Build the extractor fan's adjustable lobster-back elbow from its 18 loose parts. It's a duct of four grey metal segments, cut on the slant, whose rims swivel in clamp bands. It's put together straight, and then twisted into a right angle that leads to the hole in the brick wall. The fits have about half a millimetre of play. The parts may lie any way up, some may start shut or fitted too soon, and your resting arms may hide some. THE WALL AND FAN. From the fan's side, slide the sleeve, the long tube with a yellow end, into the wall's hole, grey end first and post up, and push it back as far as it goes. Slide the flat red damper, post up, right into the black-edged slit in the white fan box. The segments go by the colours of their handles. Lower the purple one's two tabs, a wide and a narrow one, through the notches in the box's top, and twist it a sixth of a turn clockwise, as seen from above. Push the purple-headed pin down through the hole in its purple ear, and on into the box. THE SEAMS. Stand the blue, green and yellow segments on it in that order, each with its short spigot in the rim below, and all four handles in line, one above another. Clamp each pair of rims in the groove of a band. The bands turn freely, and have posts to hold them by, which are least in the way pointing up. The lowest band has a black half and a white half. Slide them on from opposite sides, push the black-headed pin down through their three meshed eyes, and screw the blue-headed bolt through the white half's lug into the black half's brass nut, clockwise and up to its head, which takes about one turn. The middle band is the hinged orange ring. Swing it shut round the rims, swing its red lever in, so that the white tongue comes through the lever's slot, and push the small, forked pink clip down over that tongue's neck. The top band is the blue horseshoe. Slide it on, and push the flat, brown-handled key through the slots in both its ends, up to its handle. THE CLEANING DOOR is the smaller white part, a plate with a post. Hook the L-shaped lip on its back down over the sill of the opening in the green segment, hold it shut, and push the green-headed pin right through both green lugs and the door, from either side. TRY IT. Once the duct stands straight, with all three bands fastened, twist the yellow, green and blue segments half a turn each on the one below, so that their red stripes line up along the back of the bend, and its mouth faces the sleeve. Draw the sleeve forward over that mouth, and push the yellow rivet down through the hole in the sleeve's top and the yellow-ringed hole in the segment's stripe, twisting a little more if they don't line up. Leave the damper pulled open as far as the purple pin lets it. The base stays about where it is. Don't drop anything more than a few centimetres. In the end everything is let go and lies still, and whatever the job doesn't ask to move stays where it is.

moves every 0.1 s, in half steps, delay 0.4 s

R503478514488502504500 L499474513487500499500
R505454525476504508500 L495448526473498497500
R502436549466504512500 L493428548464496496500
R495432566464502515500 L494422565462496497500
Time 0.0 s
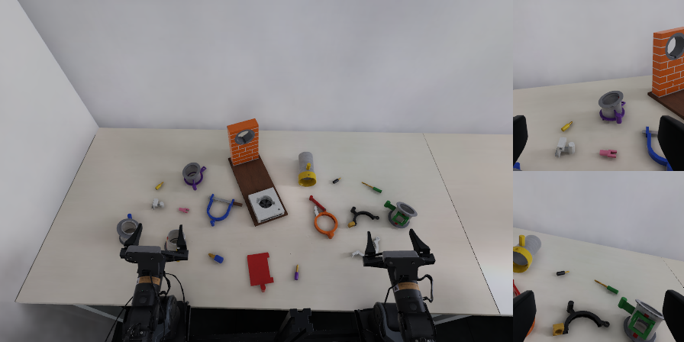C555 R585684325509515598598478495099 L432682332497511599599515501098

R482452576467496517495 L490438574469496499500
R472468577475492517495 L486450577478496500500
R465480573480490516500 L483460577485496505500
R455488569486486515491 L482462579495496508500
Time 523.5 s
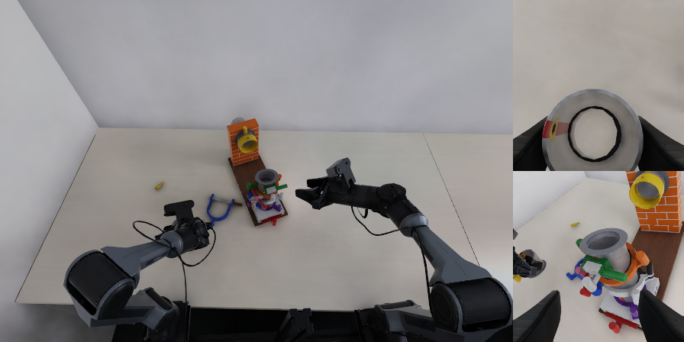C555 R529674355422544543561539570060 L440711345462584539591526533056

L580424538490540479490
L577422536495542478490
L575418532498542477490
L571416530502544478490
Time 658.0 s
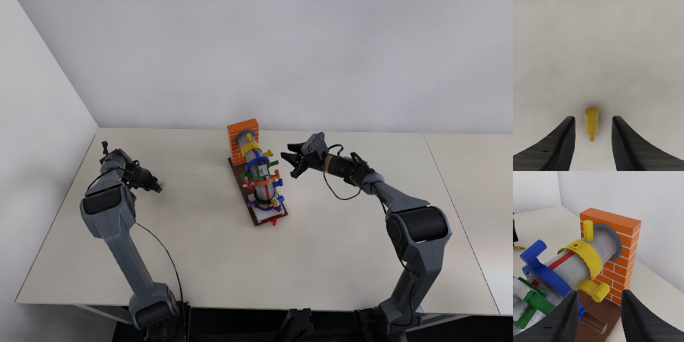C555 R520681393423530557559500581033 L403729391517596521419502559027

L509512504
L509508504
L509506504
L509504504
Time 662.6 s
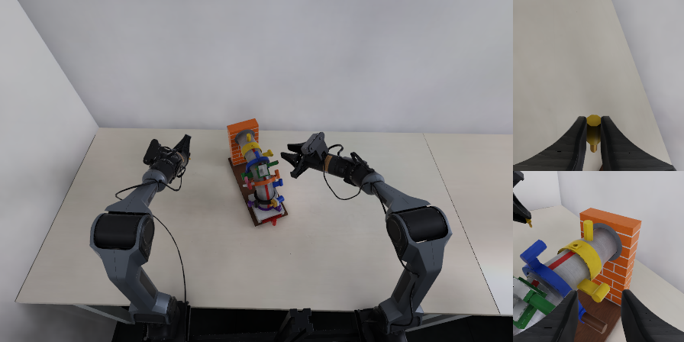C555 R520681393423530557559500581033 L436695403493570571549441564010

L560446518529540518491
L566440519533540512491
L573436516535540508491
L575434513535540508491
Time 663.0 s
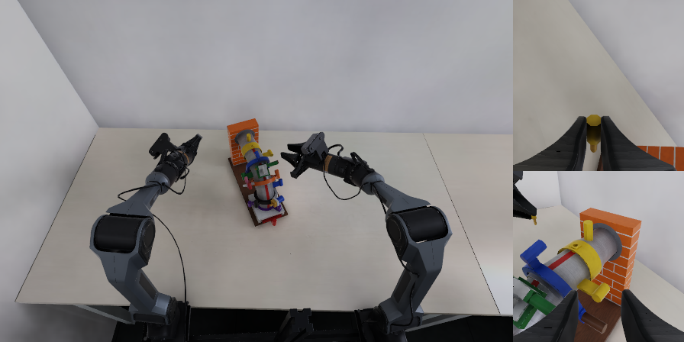C555 R520681393423530557559500581033 L443690406501561579572444542010

L576442504533540512491
L574448496530540517491
L571458486526540519491
L570464481524540522491
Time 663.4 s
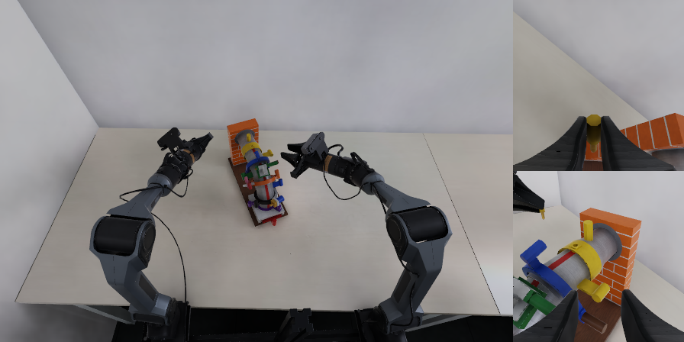C555 R520681393423530557559500581033 L454683408516548586581443516010

L570468476525540524491
L568470475524540525491
L567472477525540524491
L565472480525540524491
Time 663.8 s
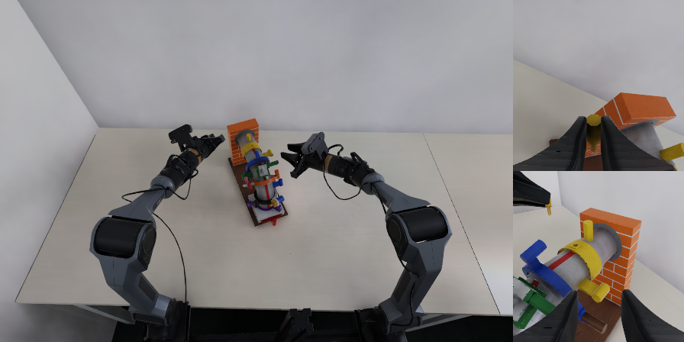C555 R520681393423530557559500581033 L464678407529540587586449495010

L564474486527540525491
L561476490527540525491
L560476496527540525491
L559476498528538523491
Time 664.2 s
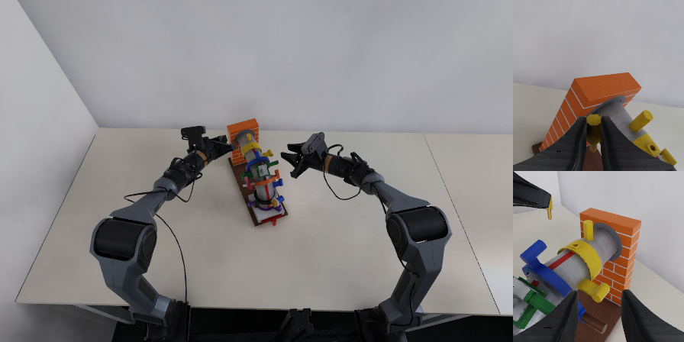C555 R520681393423530557559500581033 L475675403544535583588464468010

L558480499528538523491
L556484498528538523491
L540486497519528515491
L534492498516524513491
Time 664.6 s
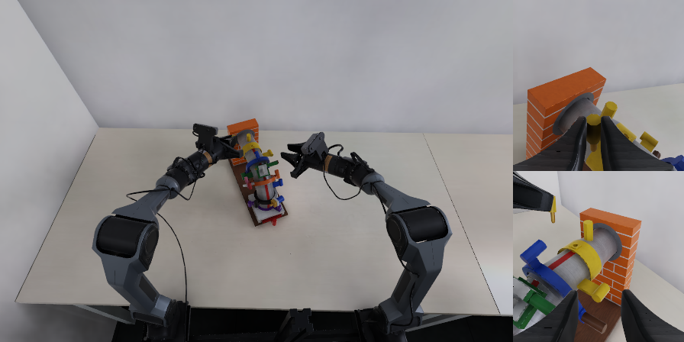C555 R520681393423530557559500581033 L482674403555531578584479449010

L532494499515520510491
L531496501515520510491
L526494500512516508491
L522496502508510503491
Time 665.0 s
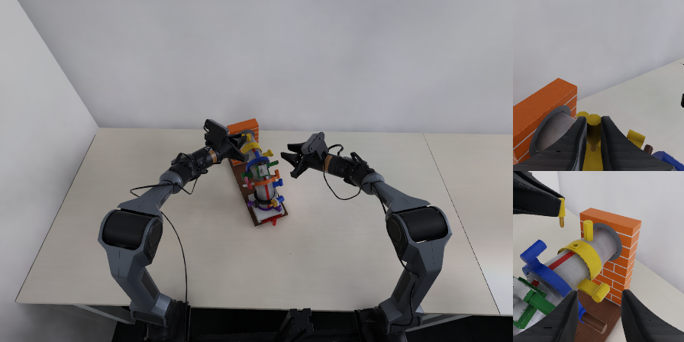C555 R520681393423530557559500581033 L489673402565529570575494434010

L518500505506506502491
L517502506506506499491
L515502507504504498491
L512496508
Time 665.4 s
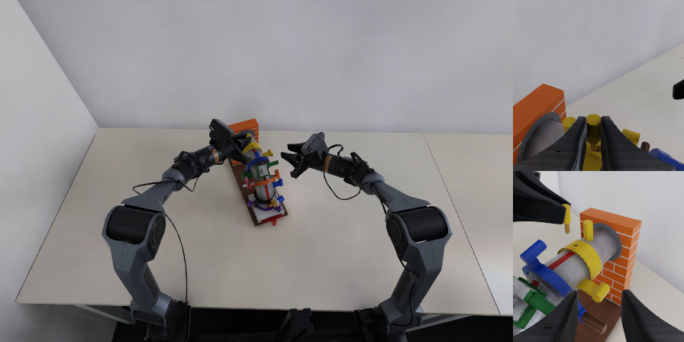C555 R520681393423530557559500581033 L492674402568529567570499429010

L510492507
L508486505
L507486504
L508484503
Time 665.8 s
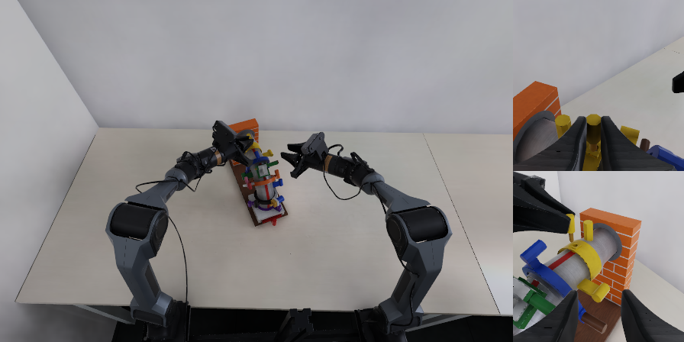C555 R520681393423530557559500581033 L494678403569530566569501428010

L508486503
L506488502
L503492502
hold
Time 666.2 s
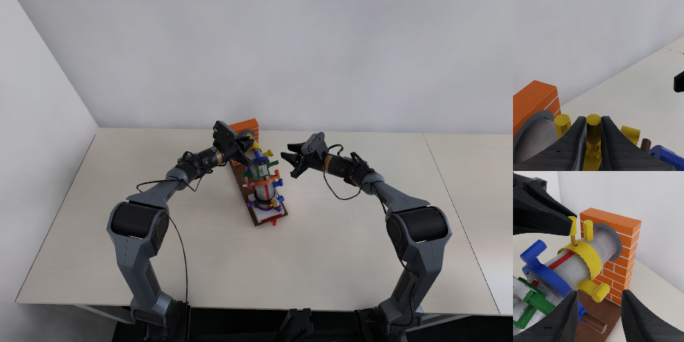C555 R520681393423530557559500581033 L494677403569529566569501428010

hold
hold
hold
L500504500
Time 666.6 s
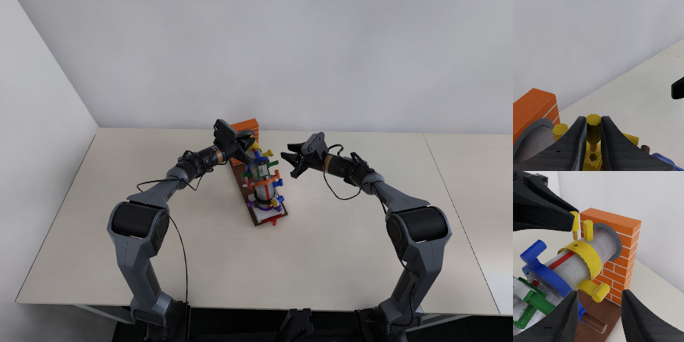C555 R520681393423530557559500581033 L495676403570528566568501427010

L498506499
L498508499
L499510497
L498514496
L498520496
L498522496
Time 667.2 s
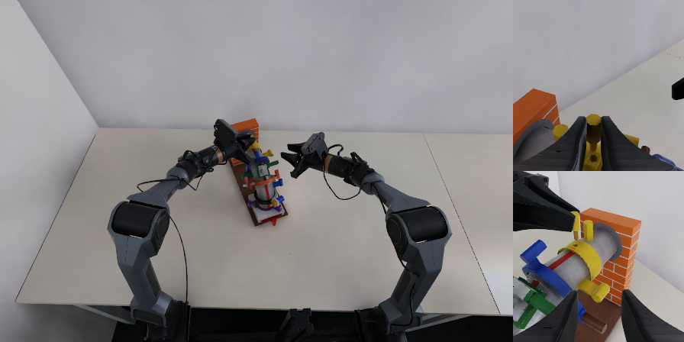C555 R520681393423530557559500581033 L495676404570527566568501427010

L498524496
L498524496
L498522496
L498522496
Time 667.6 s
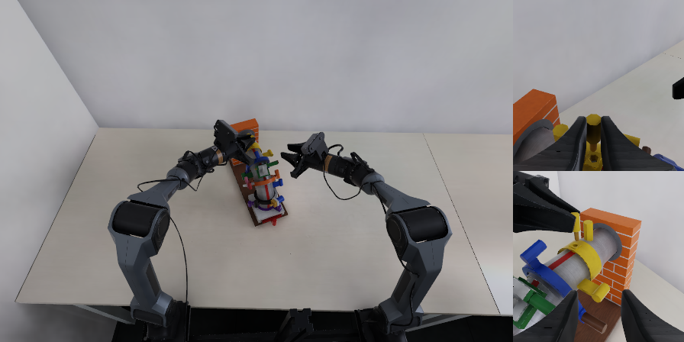C555 R520681393423530557559500581033 L495677404570527566568501427010

L498526496
L498530496
L496532495
L496532495
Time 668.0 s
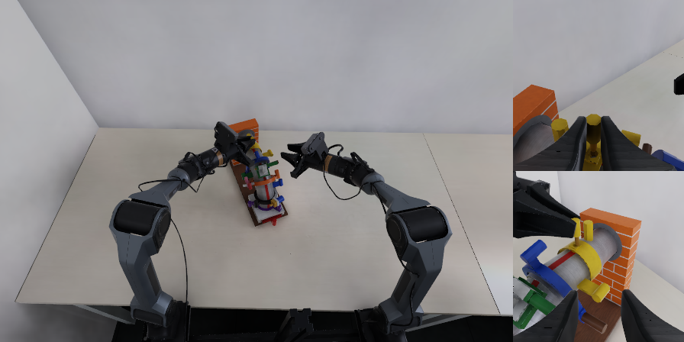C555 R520681393423530557559500581033 L495678404570526566568502427010

L496532495495500504491
L496532495493500503491
L496532495493498503491
L493532496492498505491
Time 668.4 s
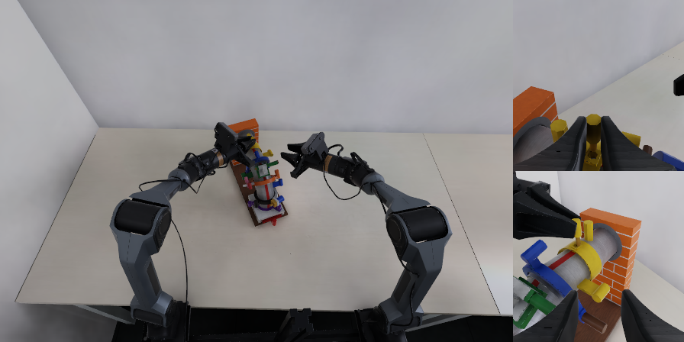C555 R520681393423530557559500581033 L495678404571524566568502427010

L493532496492498505491
L495530497492498505491
L495528497494498506491
L495528497494500506491
